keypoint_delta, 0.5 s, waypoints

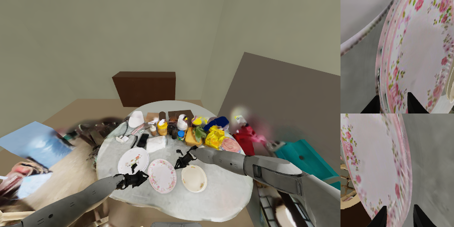R 50 830 307, -69 65 -32, 59 76 27, 25. L -178 828 239, 66 69 30, 62 -73 29, 26. Base. Camera 880, 0 64 77, 100 0 0

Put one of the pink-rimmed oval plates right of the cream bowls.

R497503501504505500497496497 L502503500503497501497503498 B500500500
